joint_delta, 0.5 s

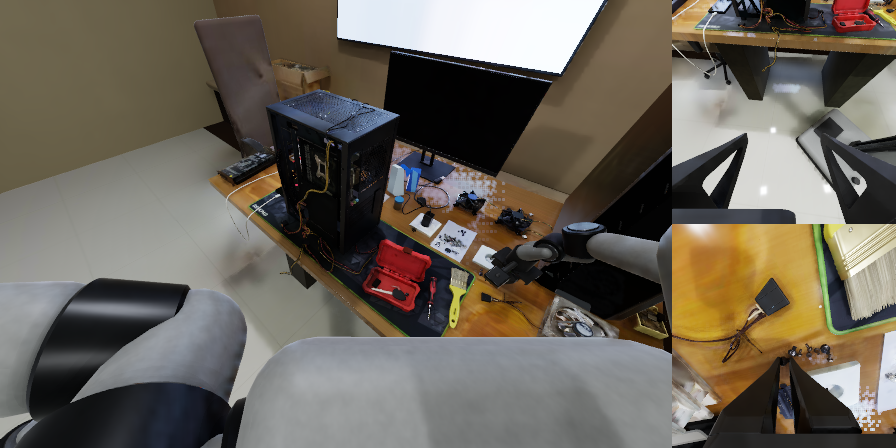R joints -28 64 -44 -75 -36 -28 -52, 427 -421 18, -1 2 -100, 87 49 0, 11. L joints 23 117 -55 -105 46 -64 -6, 200 397 87, 63 -48 -61, -61 -80 0, 89. Torso joints 658. Base. Camera 62 61 634, 70 0 -72, 0 -100 0

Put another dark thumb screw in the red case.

R445608347166610853477495 L500500500500500500500501 B500500500
